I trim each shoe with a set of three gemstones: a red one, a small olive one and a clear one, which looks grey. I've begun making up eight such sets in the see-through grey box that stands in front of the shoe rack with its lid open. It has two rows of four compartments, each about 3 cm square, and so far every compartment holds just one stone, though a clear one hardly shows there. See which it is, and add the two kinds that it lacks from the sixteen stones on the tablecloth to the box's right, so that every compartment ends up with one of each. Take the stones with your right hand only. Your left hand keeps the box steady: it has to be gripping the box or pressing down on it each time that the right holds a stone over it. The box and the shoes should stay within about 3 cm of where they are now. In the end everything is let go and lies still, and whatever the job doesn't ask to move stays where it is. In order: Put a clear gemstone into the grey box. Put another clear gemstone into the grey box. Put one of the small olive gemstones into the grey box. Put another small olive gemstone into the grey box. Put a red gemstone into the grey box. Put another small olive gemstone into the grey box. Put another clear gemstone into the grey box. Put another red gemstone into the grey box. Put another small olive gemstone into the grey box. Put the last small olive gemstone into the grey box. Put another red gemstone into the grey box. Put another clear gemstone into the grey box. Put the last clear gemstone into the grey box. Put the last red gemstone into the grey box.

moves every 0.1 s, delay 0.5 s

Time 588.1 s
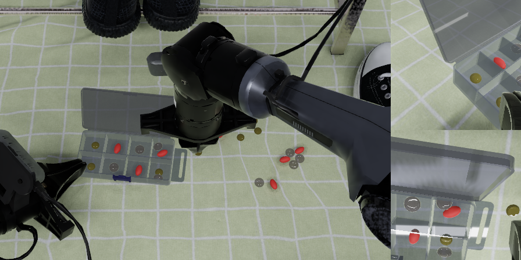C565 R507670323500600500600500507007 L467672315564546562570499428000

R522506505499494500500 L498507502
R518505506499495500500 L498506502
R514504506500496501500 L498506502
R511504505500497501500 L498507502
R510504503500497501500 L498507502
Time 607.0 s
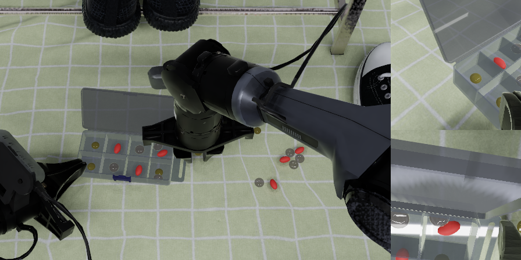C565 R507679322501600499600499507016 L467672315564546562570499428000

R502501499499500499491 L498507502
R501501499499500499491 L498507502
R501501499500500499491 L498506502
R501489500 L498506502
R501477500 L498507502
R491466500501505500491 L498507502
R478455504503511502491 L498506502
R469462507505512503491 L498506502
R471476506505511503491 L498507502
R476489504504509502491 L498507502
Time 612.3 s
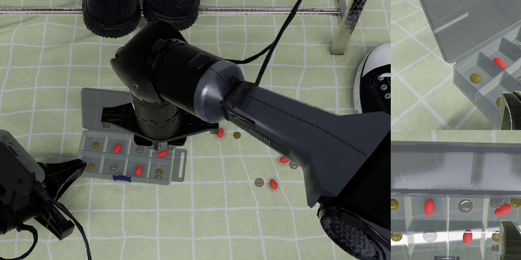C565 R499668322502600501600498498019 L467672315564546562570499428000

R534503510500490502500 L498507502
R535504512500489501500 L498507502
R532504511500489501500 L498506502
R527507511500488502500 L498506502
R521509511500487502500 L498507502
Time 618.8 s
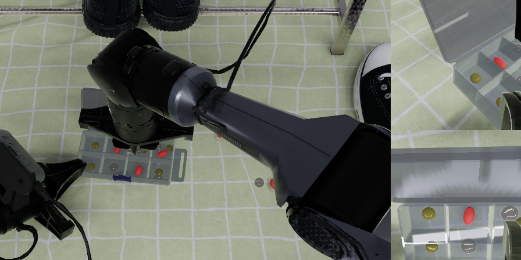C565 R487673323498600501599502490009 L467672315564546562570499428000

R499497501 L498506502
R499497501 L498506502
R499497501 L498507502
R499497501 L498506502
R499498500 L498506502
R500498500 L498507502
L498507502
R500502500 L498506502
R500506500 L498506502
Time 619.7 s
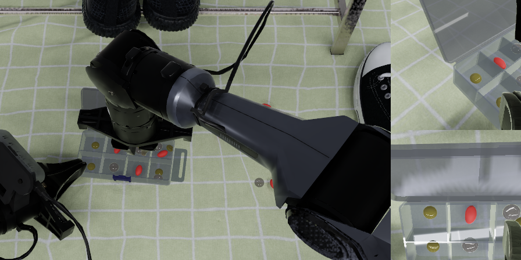C565 R487673323498600502599503490009 L467672315564546562570499428000

R500505500 L498507502
R500505500 L498507502
R501505499500500500514 L498506502
R501505499500500500506 L498506502
R502505499 L498507502
R502503499 L498507502
R502503499 L498506502
R502503499 L498506502
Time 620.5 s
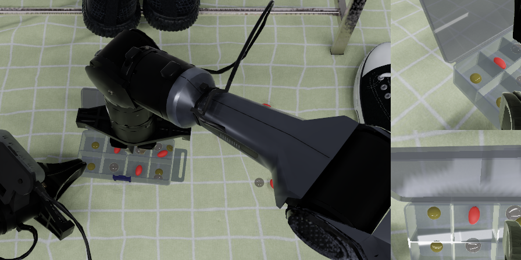C565 R486673323497600502599504490012 L467672315564546562570499428000

R502503499 L498507502
R502489498 L498507502
R502476498 L498506502
R501478499 L498506502
R499481501 L498507502
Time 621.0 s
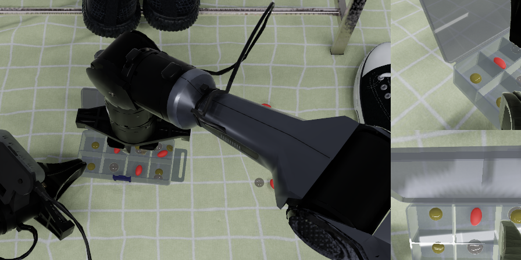C565 R486673323496600503599504490015 L467672315564546562570499428000

R497487503 L498507502
R497491502 L498506502
R497491503 L498506502
R497491503 L498507502
R497493502 L498506502
R498495501 L498506502
R499498501 L498506502
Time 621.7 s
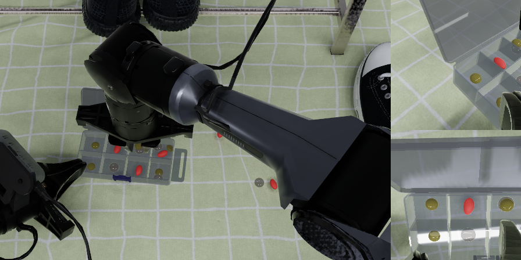C565 R487670322498600501599502490015 L467672315564546562570499428000

R500499500 L498507502
L498507502
L498506502
L498506502
L498506502
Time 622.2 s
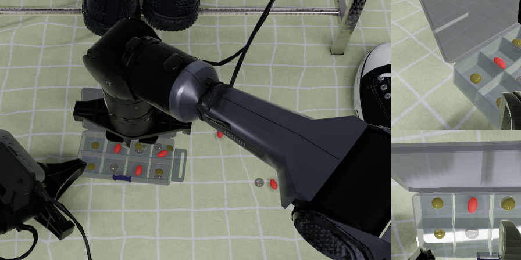C565 R486668323496600502599504490015 L467672315564546562570499428000

R510496499502500499500 L498507502
R519491498504500498500 L498506502
R531492500505500498509 L498506502
R538496503505500499509 L498507502
R537500505504500500505 L498507502
R539506510504500499494 L498506502
R536510512504500499493 L498507502
R533511512504499499500 L498507502
R524509510504499500500 L498506502
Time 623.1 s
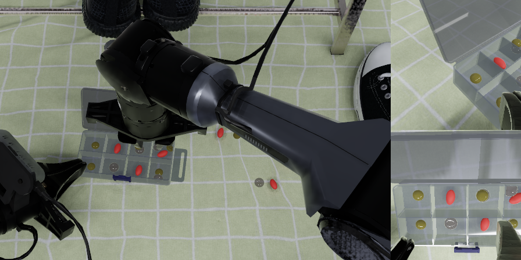C565 R495664321499600506599502490023 L467672315564546562570499428000

R518510510503499500500 L498506502
R513511510 L498507502
R512511510502499499500 L498507502
R511511509 L498506502
R509510507502499499500 L498507502
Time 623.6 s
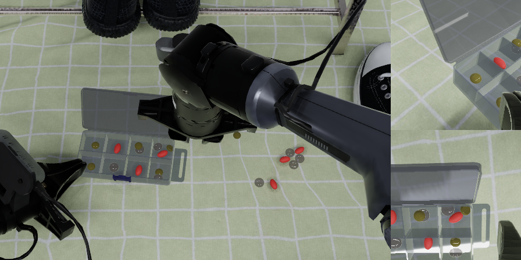C565 R509666324500599511599501489017 L467672315564546562570499428000

R509510506 L498506502
R508511506 L498506502
R509510506 L498507502
R508510505501499499500 L498507502
R506510503 L498507502
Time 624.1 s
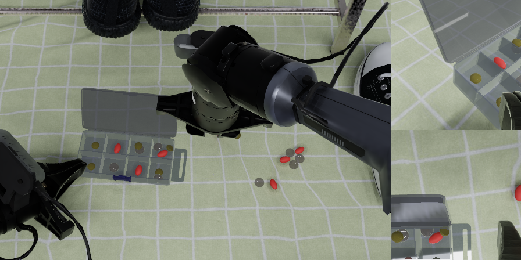C565 R513668328500599514599502489017 L467672315564546562570499428000

R504508501 L498506502
R503507501 L498506502
R503507500 L498507502
R503507500 L498507502
R502506500 L498506502
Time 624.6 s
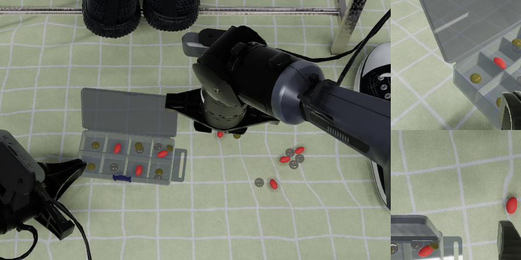C565 R515669330500599516599502490017 L467672315564546562570499428000

R502505500 L498506502
R501503500 L498506502
L498507502
L498507502
L498507502
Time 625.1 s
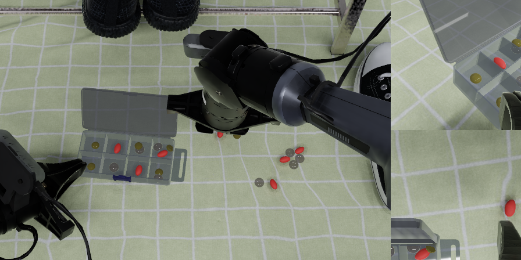C565 R516670330500599516599502490017 L467672315564546562570499428000

L498506502
R500505501 L498507502
R500511502 L498507502
R500509502 L498506502
R500509501 L498506502
R500509500 L498507502
R500509500 L498507502
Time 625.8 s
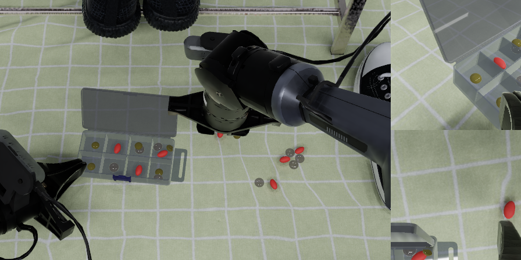C565 R516671330500599515600501490017 L467672315564546562570499428000

R500507500 L498506502
R500506500 L498506502
R500507500 L498507502
R500506500 L498507502
R500506500 L498506502
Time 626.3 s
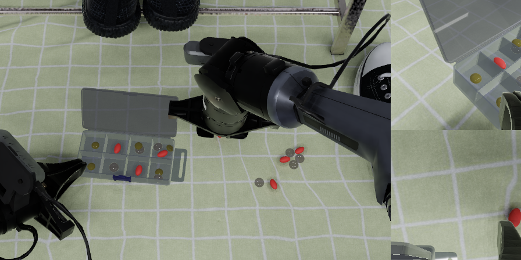C565 R516675330501599515600501491017 L467672315564546562570499428000

R500505500 L498506502
R500503500 L498507502
L498507502
L498507502
L498506502
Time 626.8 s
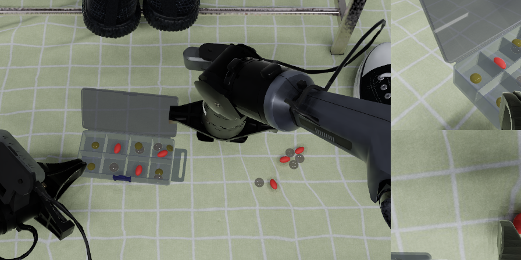C565 R516678330501599515600501492017 L467672315564546562570499428000

L498506502
L498507502
L498507502
L498506502
R500501499500500500483 L498506502
R500501499500500500483 L498507502
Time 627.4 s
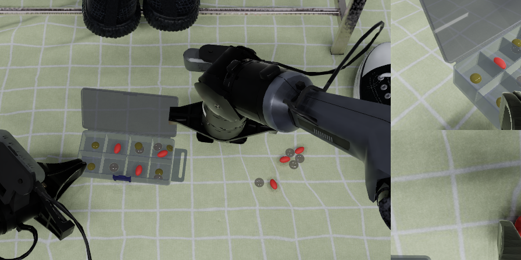C565 R516678330500599516600501491017 L467672315564546562570499428000

R501501499499500500492 L498507502
R501501499499500500492 L498506502
R501501499500500500492 L498506502
R501490499 L498507502
R501479498 L498507502
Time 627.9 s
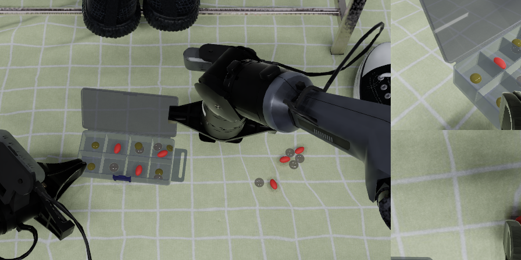C565 R516678330500599516600502491008 L467672315564546562570499428000

R494472493497500499492 L498506502
R486465490495500500492 L498506502
R472468485494500501492 L498507502
R463472479493499502492 L498507502
R463478477493499502492 L498506502
R464487476493500501493 L498506502
R466493477493500500493 L498507502
R469495479494500500492 L498507502
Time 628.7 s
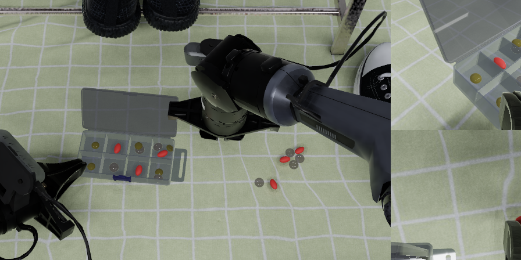C565 R514672328502599511599499488008 L467672315564546562570499428000

R473494482495500501492 L498506502
R477496486497501501493 L498506502
R480497490 L498507502
R483498492 L498507502
R486496494 L498507502
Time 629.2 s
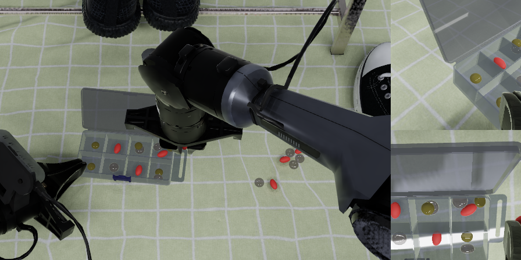C565 R501669320503600501599497490008 L467672315564546562570499428000

R490497496 L498506502
R492499497 L498506502
R493501498 L498507502
R493503498 L498507502
R494502498 L498507502
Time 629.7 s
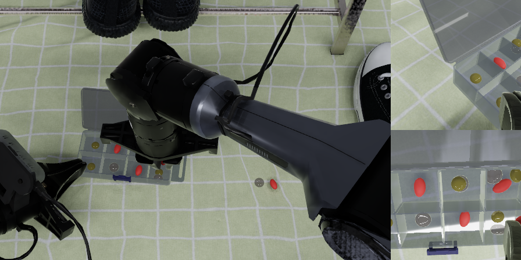C565 R496671316504600498599496489008 L467672315564546562570499428000

R494500498 L498506502
R494497498 L498506502
R494496498 L498507502
R495496498 L498507502
R494496498 L498506502
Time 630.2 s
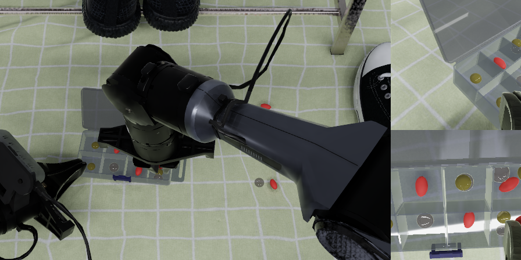C565 R495673315504600498599496489008 L467672315564546562570499428000

R495496498 L498506502
R496496499 L498507502
R497496500 L498507502
R498497501 L498506502
R498497501 L498506502
R499497501 L498507502
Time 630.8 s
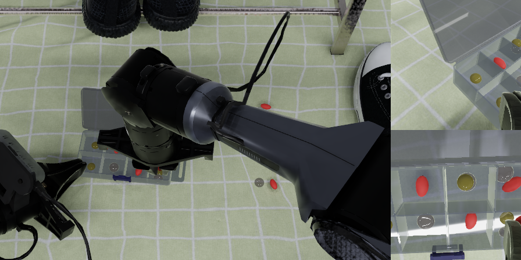C565 R495673315504600498599496489008 L467672315564546562570499428000

R499497501 L498507502
R499497501 L498506502
R499498501 L498506502
L498507502
L498507502
L498506502
L498507502
R500503500 L498507502
R500505500 L498506502
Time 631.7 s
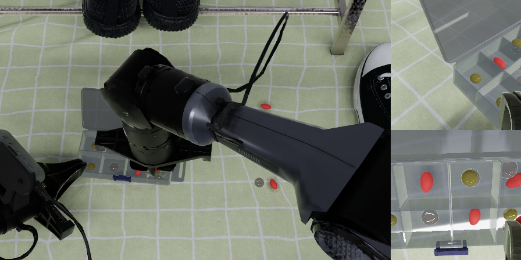C565 R494673315503600498599497489008 L467672315564546562570499428000

R500505500 L498506502
R501505499 L498507502
R502505499499500499514 L498507502
R503505498499500499506 L498506502
R503504498 L498507502
R503504498 L498507502
R503504498 L498507502
R502503498 L498507502
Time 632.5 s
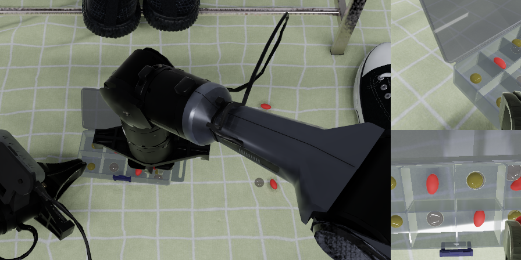C565 R493673315502600499599498489011 L467672315564546562570499428000

R501502499 L498506502
R501492500 L498507502
R501482500 L498507502
R510480505 L498506502
R519479511 L498506502
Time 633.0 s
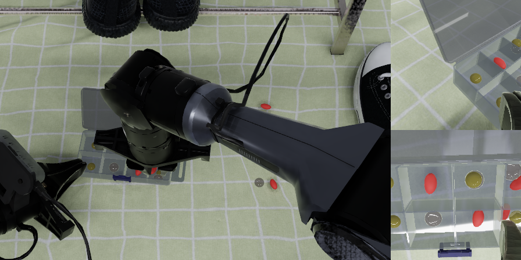C565 R494673315502600499599498489014 L467672315564546562570499428000

R529483518501499501510 L498507502
R538490521500499500510 L498507502
R540494522500499500505 L498506502
R539498522 L498507502
R538501522 L498507502
R536503521 L498506502
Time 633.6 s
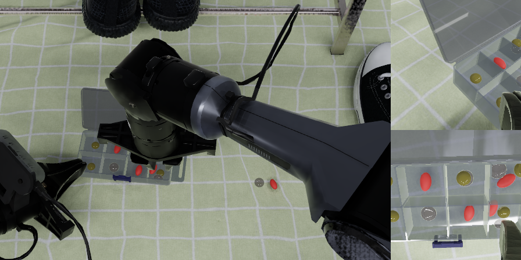C565 R498668317502600499599498489018 L467672315564546562570499428000

R524501515 L498506502
R520504513 L498507502
R518506512 L498507502
R516506510 L498506502
R510508507 L498506502
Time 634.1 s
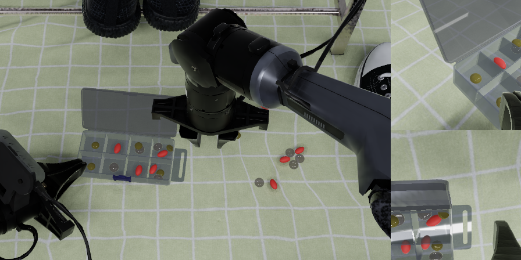C565 R515669325503600497599497489023 L467672315564546562570499428000

R504509505 L498507502
R501507503 L498507502
R501509502 L498506502
R502510501 L498507502
R502510501 L498507502
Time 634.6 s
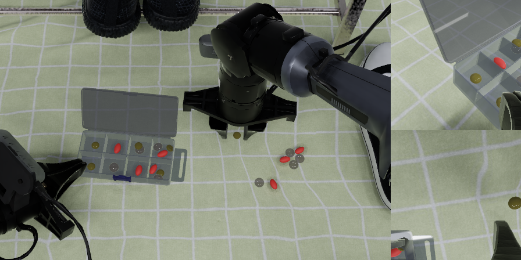C565 R522673328502600497599498489023 L467672315564546562570499428000

R502510501 L498506502
R501510502 L498506502
R501508502 L498507502
R502507502 L498507502
R502506501 L498506502
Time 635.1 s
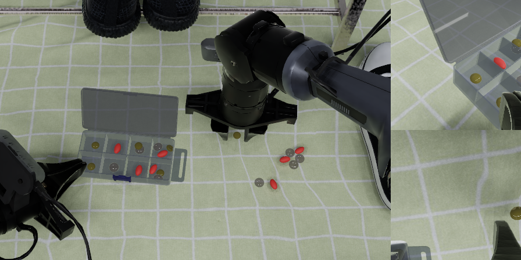C565 R522676329501600498599499489023 L467672315564546562570499428000

R502504501 L498506502
R502503501 L498507502
R502502501 L498507502
R502502501 L498506502
R502502501 L498506502
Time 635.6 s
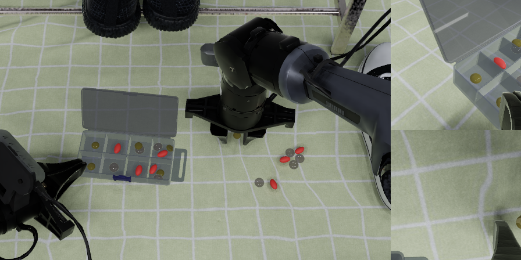C565 R522678329501600498599499489023 L467672315564546562570499428000

R502502501 L498507502
R502502501 L498507502
R502502501 L498507502
R501502501 L498506502
R501501501 L498507502
R501501501500500499477 L498507502
R501501501500500499477 L498506502
